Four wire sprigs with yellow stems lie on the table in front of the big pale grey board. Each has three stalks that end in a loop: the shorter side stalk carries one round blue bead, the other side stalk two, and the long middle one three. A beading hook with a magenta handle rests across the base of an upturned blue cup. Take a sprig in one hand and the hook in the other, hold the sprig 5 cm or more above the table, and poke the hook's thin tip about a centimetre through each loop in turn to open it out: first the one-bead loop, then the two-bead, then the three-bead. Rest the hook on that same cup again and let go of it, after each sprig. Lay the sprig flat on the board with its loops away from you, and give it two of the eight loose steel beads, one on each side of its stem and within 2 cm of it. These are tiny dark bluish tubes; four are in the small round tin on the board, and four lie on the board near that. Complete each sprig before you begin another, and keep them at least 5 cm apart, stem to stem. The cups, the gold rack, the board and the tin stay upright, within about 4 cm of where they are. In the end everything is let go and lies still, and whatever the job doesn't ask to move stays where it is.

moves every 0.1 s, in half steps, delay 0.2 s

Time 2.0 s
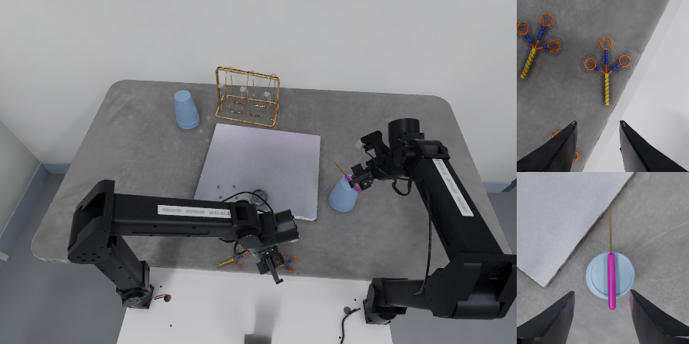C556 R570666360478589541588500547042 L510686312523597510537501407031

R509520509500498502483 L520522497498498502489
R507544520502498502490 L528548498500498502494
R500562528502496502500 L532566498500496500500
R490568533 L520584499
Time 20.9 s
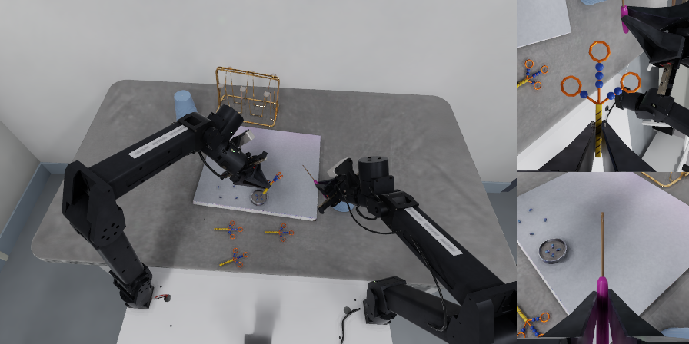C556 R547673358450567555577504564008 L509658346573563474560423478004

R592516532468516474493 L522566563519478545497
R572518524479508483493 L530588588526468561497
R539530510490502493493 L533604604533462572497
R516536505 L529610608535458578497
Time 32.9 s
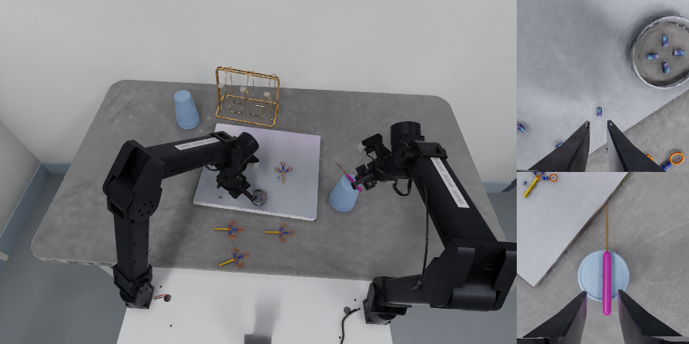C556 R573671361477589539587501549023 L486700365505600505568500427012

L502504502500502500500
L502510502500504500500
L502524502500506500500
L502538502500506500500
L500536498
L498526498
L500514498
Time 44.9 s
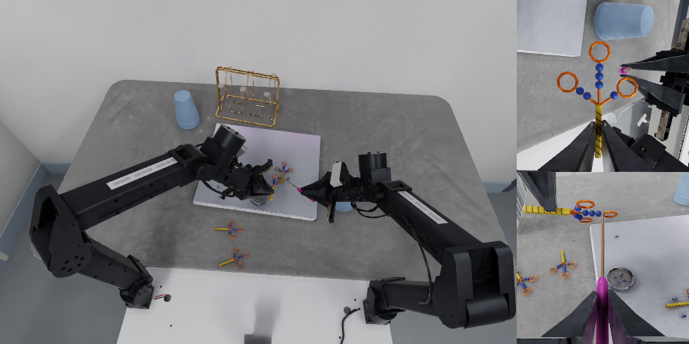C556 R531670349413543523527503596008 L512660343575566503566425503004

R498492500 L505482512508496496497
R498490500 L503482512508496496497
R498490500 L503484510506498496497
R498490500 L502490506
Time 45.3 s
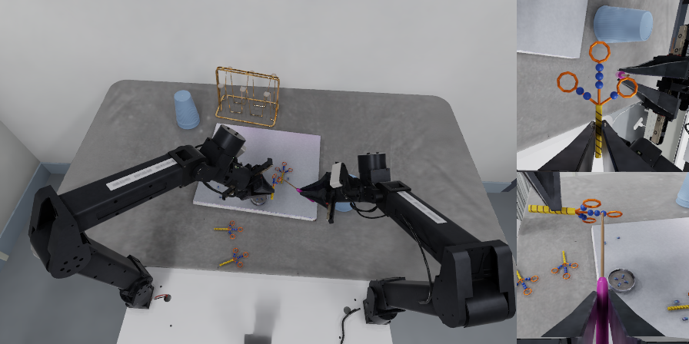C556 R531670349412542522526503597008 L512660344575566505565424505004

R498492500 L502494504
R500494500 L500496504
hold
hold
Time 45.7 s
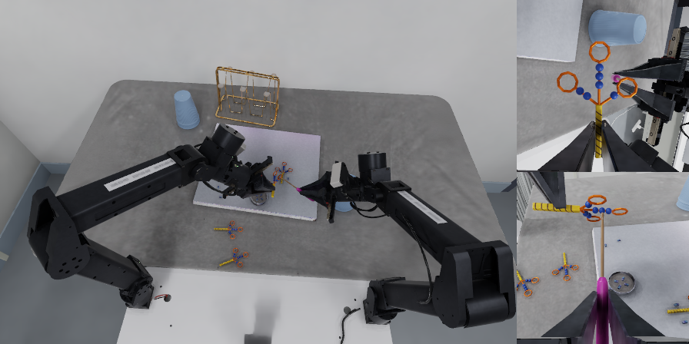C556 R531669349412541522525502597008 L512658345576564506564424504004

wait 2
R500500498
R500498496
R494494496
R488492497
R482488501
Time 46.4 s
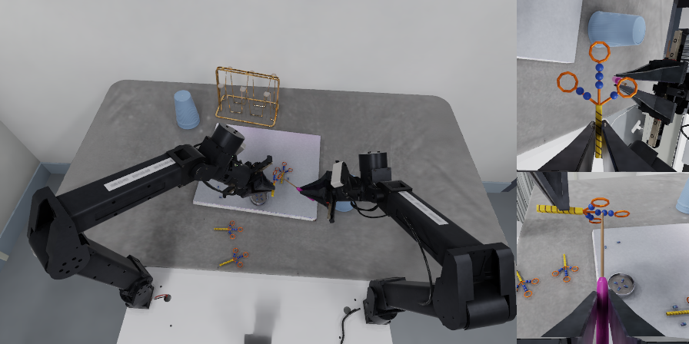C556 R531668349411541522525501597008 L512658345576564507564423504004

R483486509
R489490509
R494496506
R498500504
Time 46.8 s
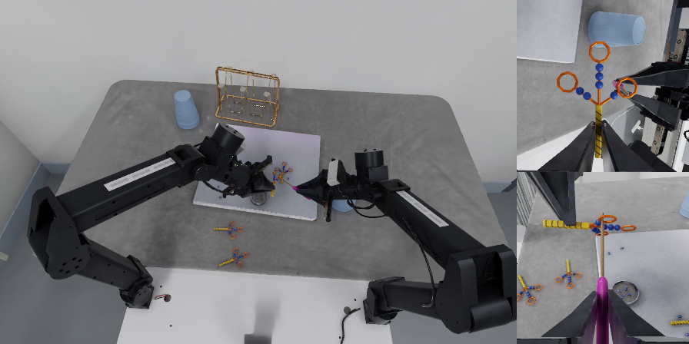C556 R528666349411541521523501597008 L512658345576564507564423504004

R498500504
R500500504
R500500506
R500500506
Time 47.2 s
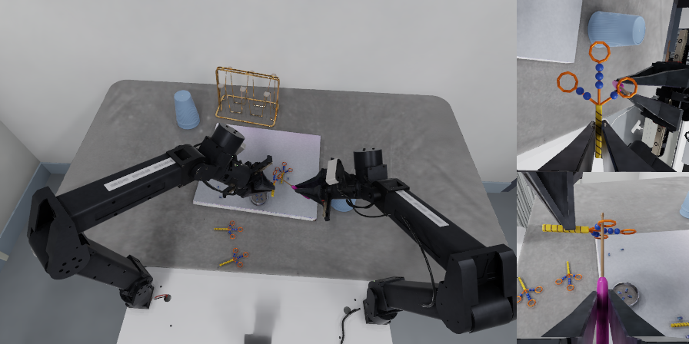C556 R527665349411541521523501597008 L512658345576564507564423504004

hold
hold
hold
hold
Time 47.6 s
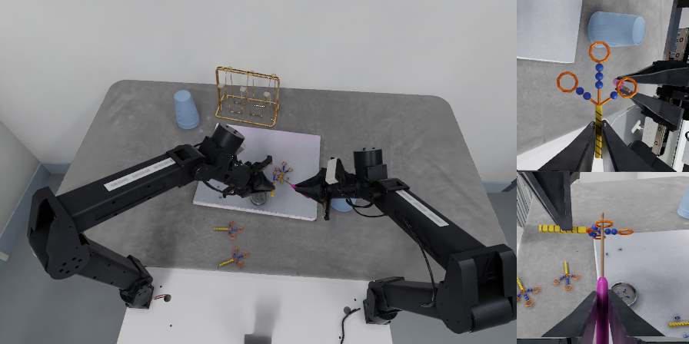C556 R527665349411541522524501597008 L512658345576564507564423504004

R504504498
R510508497
R518518495
R519526489
R499536488
R479544491
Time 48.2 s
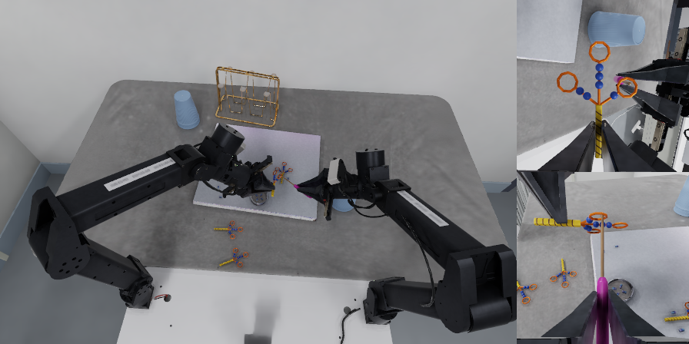C556 R529667350412541523526501597008 L512658345576564507564423504004

R470544498
R470540504
R480522505
R488506505
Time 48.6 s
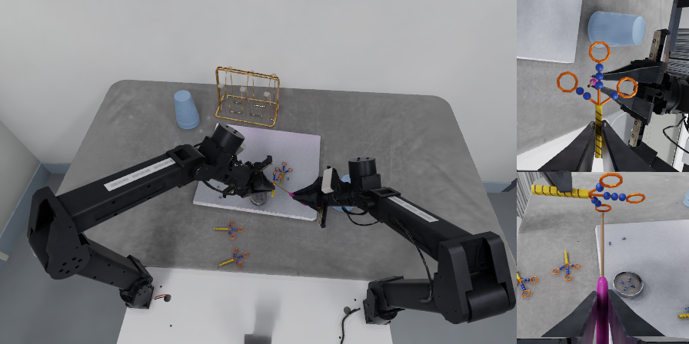C556 R526675348411541521524501597008 L512658345576564507564423504004

R486492503
R480486505
R482486505
R486490505
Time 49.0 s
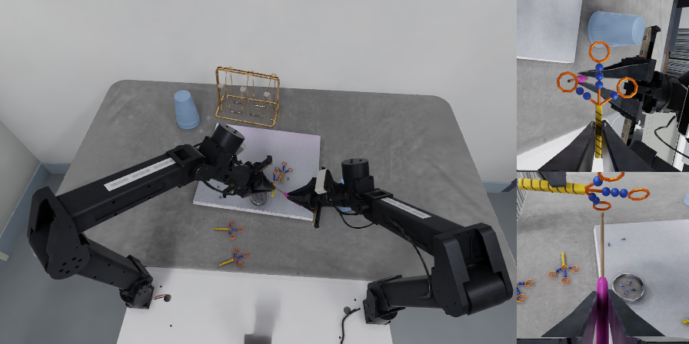C556 R523676349412541522524501597008 L512658345576564507564423504004

R494496502
hold
hold
hold
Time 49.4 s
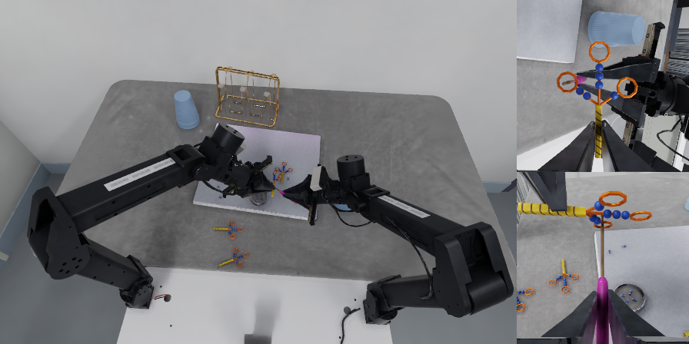C556 R520674350411541522524501597008 L512658345576564507564423504004

hold
R506504500
R510508497
R520514495
R523520491
R526508500
R527496512
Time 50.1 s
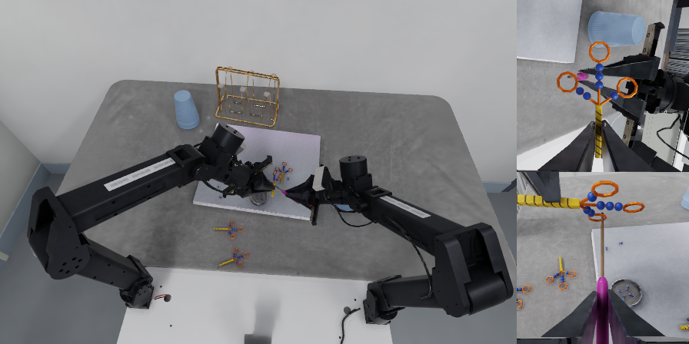C556 R523675350412541523526501597008 L512658345576564507564423504004

R523486519
R519486519
R508490507
R500494500
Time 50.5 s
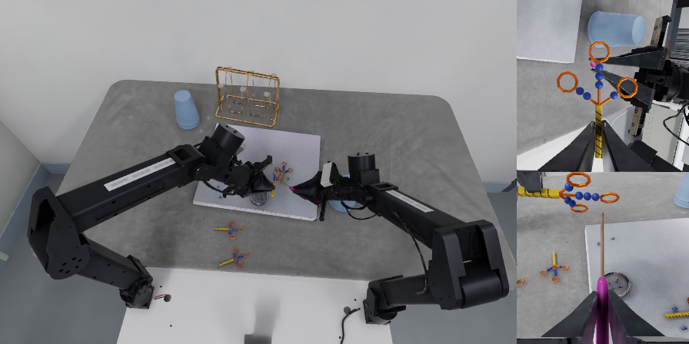C556 R527674354412542523526501597008 L512658345576564507564423504004

R488490499
R478482501
R480484501
R486490503
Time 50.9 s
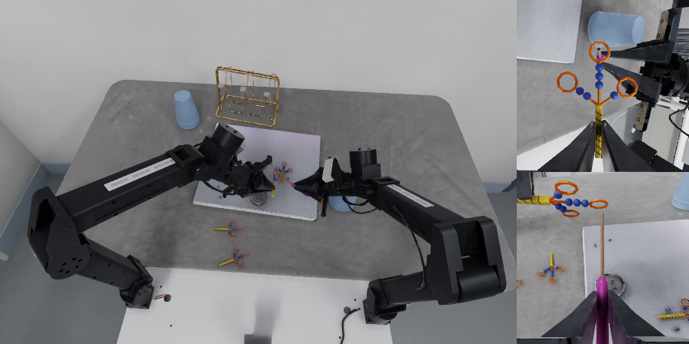C556 R527672355412542522525501597008 L512658345576564507564423504004

R492496502
R496498500
hold
hold
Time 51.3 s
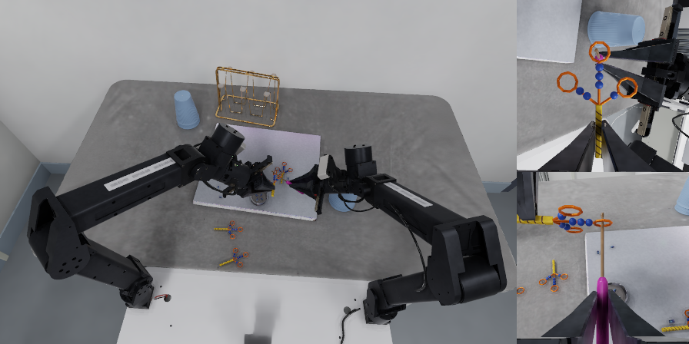C556 R524670355412541522524501597008 L512658345576564507564423504004

hold
R506504498
R512510497
R522518493
R527524486
R532520492496506496493
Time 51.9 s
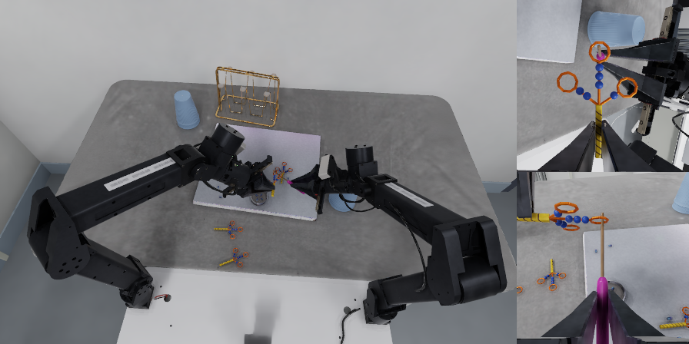C556 R526671356412542523526501597008 L512658345576564507564423504004

R536512500491514491493
R559508514482532475493
R582510525472546464493
R604510532465560454493
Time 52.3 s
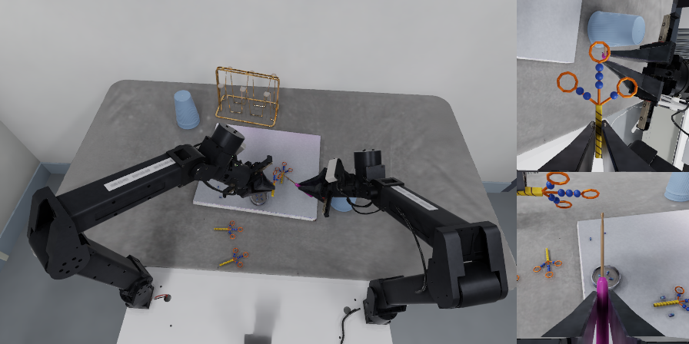C556 R532673356416546528532503595008 L512658345576564507564423504004

R614512533459568452493
R620516531459566452493 L497516516503500512497
R620514529461564454493 L496532534505500524497
R602518522470548466493 L488564565511498547497
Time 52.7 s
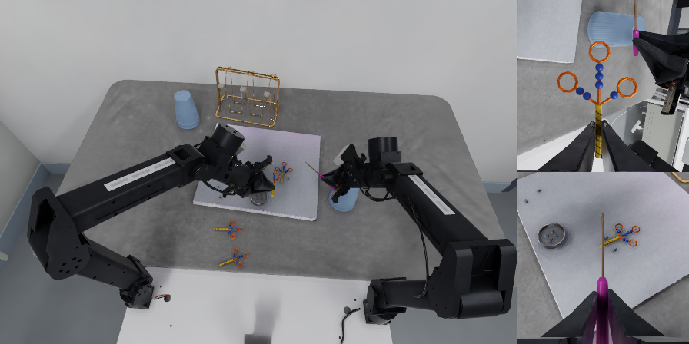C556 R551673363446572543565505575008 L512658345576565506565424503004

R583516517479534477493 L481586587516496565497
R551528507487516489493 L474604604517496577497
R526536500494506494493 L471610608517498583497
R508538500 L469610608517500579497
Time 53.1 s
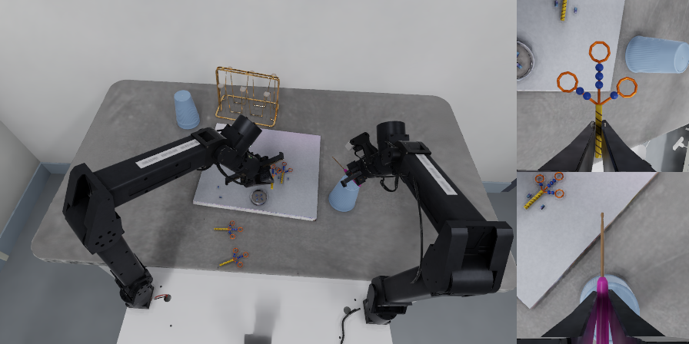C556 R568676368474588541584500554008 L512669358554583512584446500004

R504534500 L466606604515500573497
R502520500 L471592584509500554497
R502512500 L474582566506498538497
R502506500 L480566537503498520497
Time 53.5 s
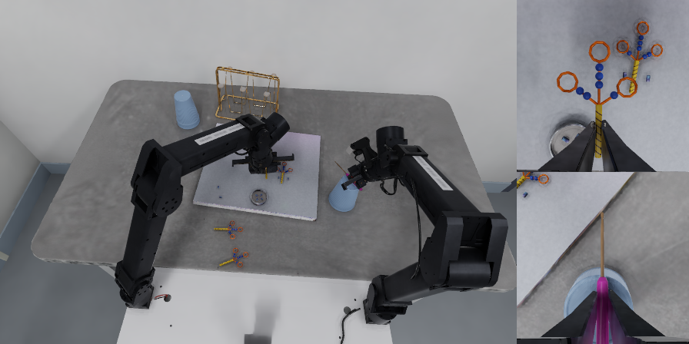C556 R570682368476589539585500552008 L509689379513597520599488497004

R502506498 L487558519503500510497
R502504496500500500517 L492546506
R502504496500500500517 L492542504
R502504498498500500513 L492528502
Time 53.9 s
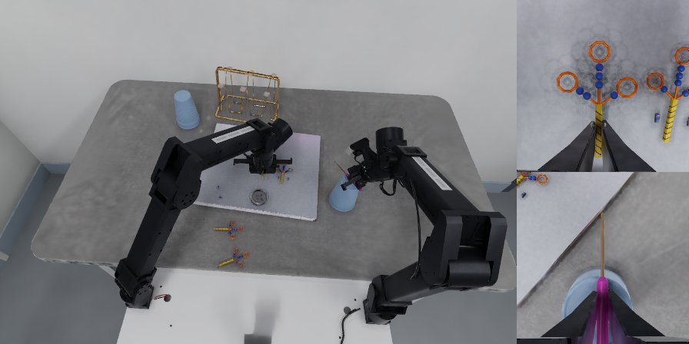C556 R570682368476588540585500552009 L507700385503597522600498497004

L492516500
R504492494 L492512499
R505480488 L492510499
R510456473500504500500 L492510499500498506518
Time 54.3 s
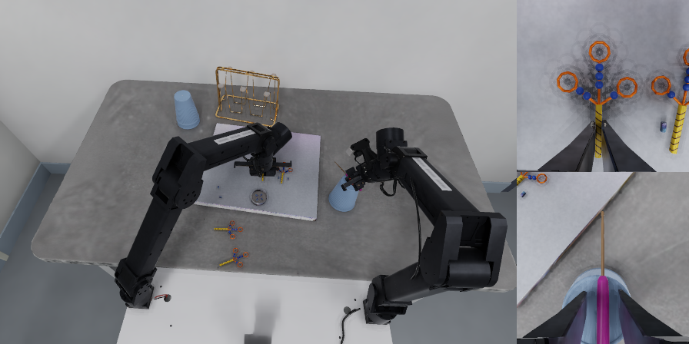C556 R570682368476588540586500552023 L507703386503597522600498496004

R512434467502506500500 L490510499500498506518
R510442471 L494508498500500504513
R509462477 L496506498
R503484488
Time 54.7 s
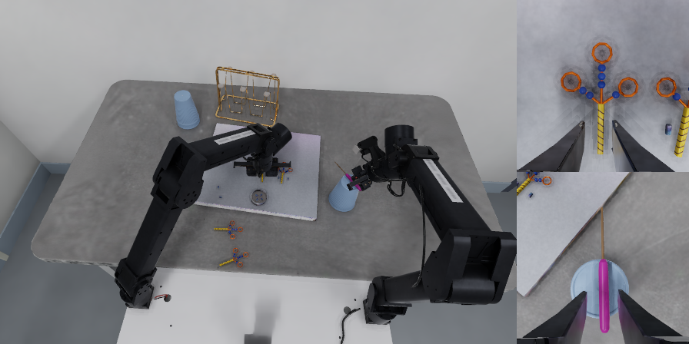C556 R572674364477588542587499550023 L506704386501597523600500497020

R500494494
R498496498
R498496500
R498496500
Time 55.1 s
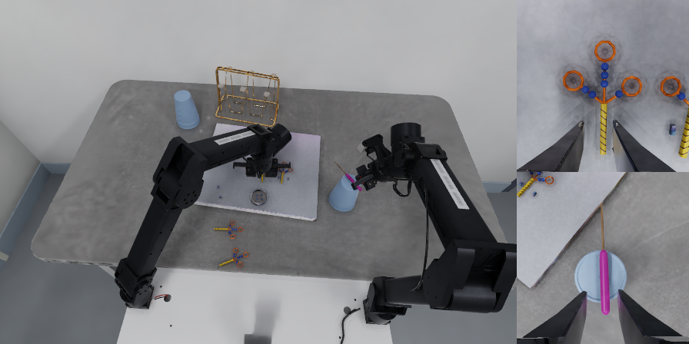C556 R573671362477589541587500549023 L506704386501597523600500497020

R498496500
R498496500
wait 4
L500494498
L500488500
L500476494498504500500
L501466488496510500500
L502468464492530502500
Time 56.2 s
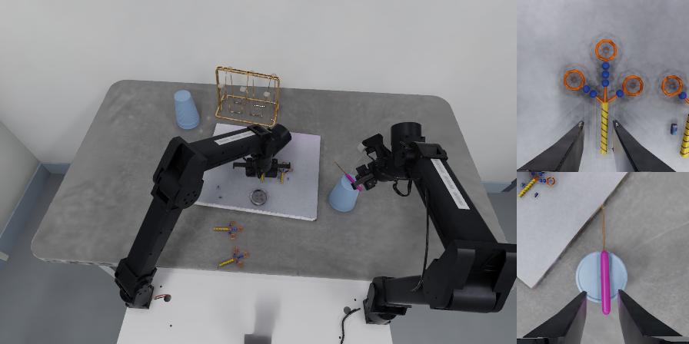C556 R573671362477588541587500549023 L506704385500597522600501496020

L504478440488548503500
L503490420484564505491
L503496414482572505491
L502494434484556503495
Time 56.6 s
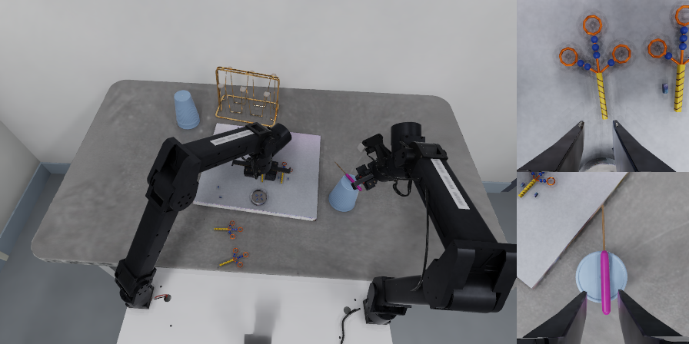C556 R573671362477588541587500549023 L506700379502598518597502476019

L503494456490540501500
L501494478494520498500
L501494488496508498500
L504494494
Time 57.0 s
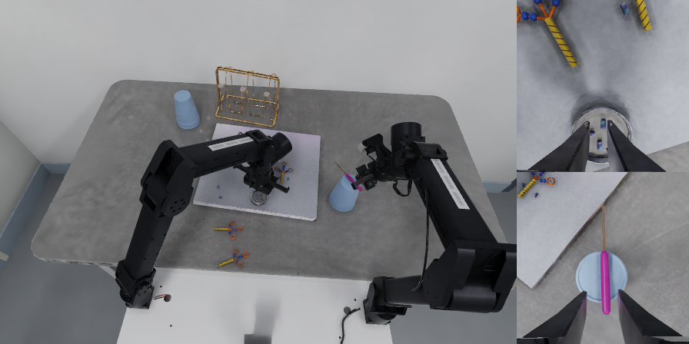C556 R573671362477588541587500549023 L506700368503600509585502447012

L502494496
L504494496
L504494496
L504494498
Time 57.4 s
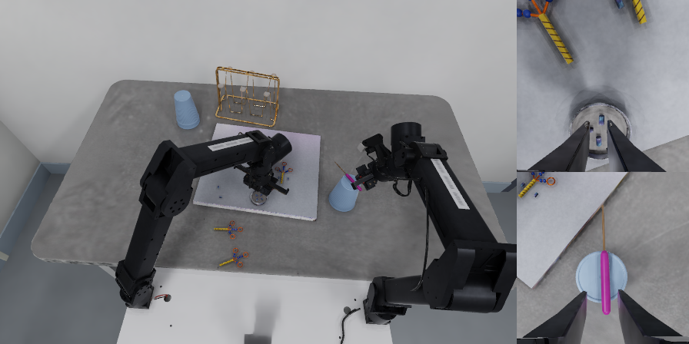C556 R573671362477588541587500549023 L505700367503600508584502446012

L504494500
L502496500
hold
hold
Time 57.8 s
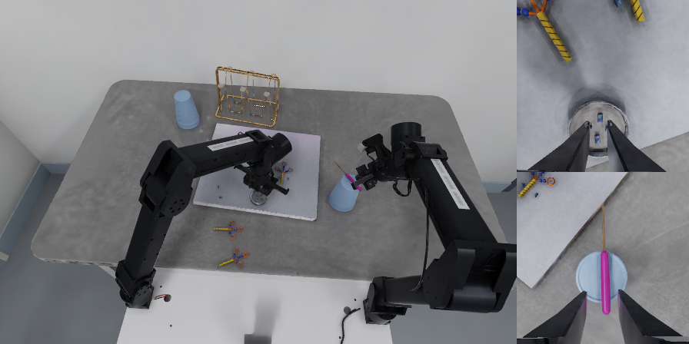C556 R573671362477588541587500549023 L506700367504600507584501446012

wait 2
L500506500
L502510502500502500500
L502522502
L502534502500504500500
L500532500
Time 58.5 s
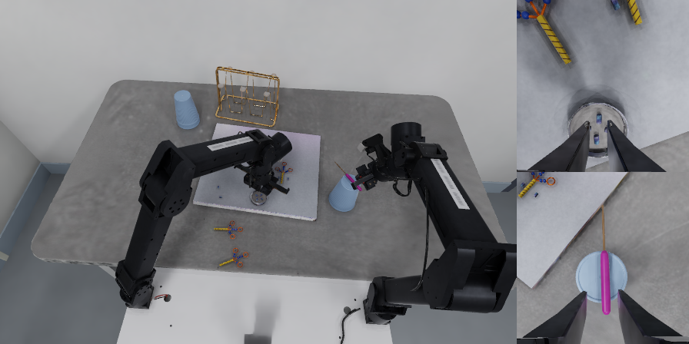C556 R573671362477588541587500549023 L506700367504600508584501445012

L500524502
L500514502
L498510500
L498508500
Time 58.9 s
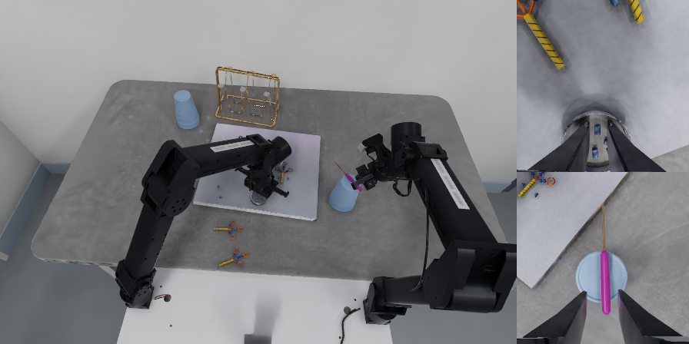C556 R573671362477588541587500549023 L506703367505600508583501444012

L498508500
L498508500500500502488
L498508500500500502488
L498508498
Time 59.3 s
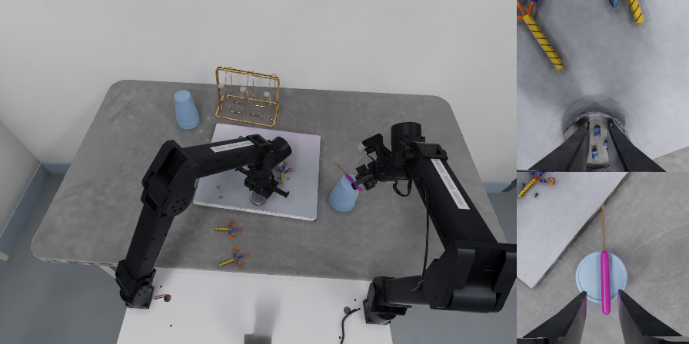C556 R573671362477588541587500549023 L506704368505600508583501444008

L500508498
L500506498
L500498498
L500490498
L500474502498496500498
L502460506498492500498
L514462529500474500498
L523474551500454500498
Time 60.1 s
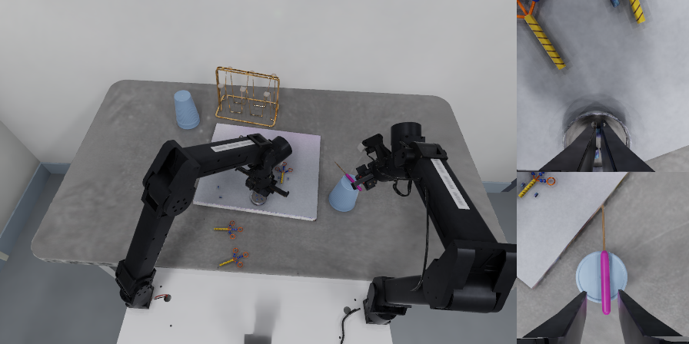C556 R573671362477588541587500549023 L506702368504600507583501444003

L516490567500436502498
L503494578500426502498
L494504563500440502498
L491514543500456502498
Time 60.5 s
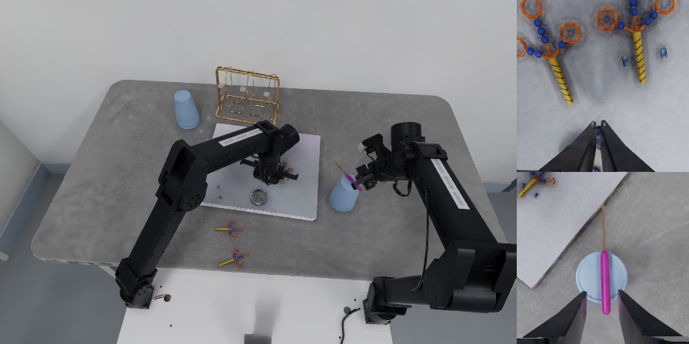C556 R573671362477588541587500549023 L512700377503600508595500469003

L493518518500476504498
L497518508502490502498
L497506508504496502498
L497500508
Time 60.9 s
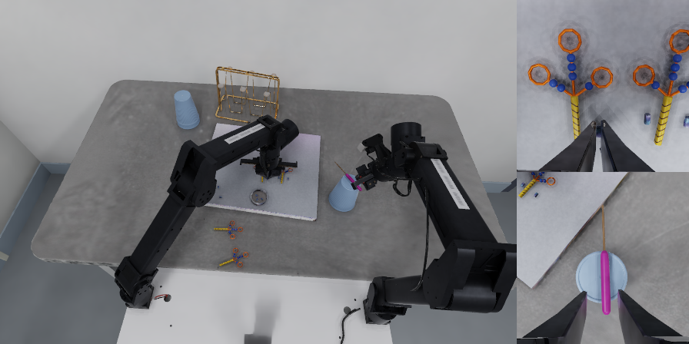C556 R573671362477588541587500549023 L511705384500600507600501492003

L496500506
L496498506
L496498506
L496498506
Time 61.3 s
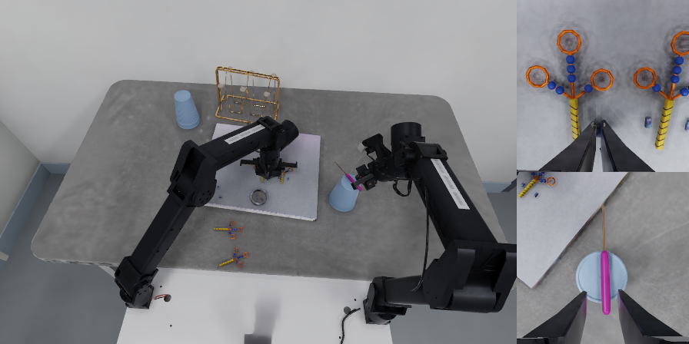C556 R573671362477588541587500549023 L511705384500600508600501492003

L496498506
L496500506
L496500504
hold
hold
